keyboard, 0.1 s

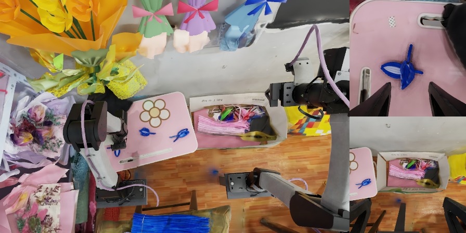R 339 537 244, -3 89 45, 100 0 8, 90. L -325 952 145, -43 89 -14, -29 1 96, 46. Camera 1029, -1 96 29, 100 1 0

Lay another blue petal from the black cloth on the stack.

L> f3 s2
